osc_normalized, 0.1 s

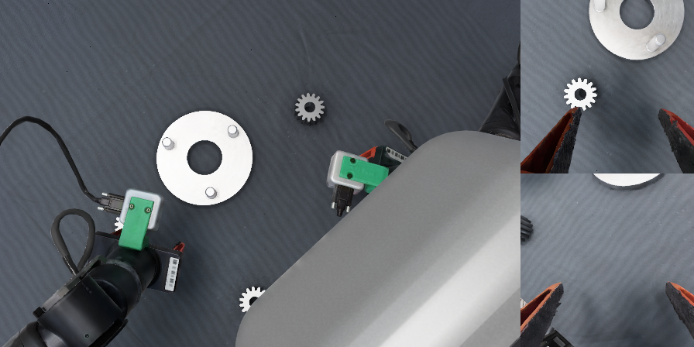R 182 -114 60, 37 39 -84, 52 -84 -16, 90. L 324 115 78, 18 -34 -92, -84 -54 4, 67. Camera 198 42 921, 11 -11 -99, -70 -71 0

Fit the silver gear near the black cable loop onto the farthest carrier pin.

[0.000, 0.000, 0.000, 0.000, 0.000, 0.000, -1.00, 0.047, 0.000, -0.005, 0.009, -0.002, -0.009, -0.49]
